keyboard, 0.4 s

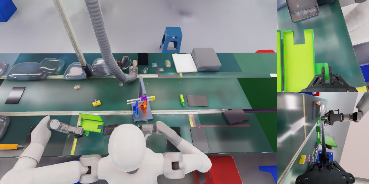R -86 1058 369, -99 12 2, -12 -99 -12, 7. L -384 1091 336, 55 84 2, -16 13 -98, 8. Camera 1244, 1 84 55, 100 -2 0

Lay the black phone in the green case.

R> a112 w11 k4 e10 l4 x7 L> x8
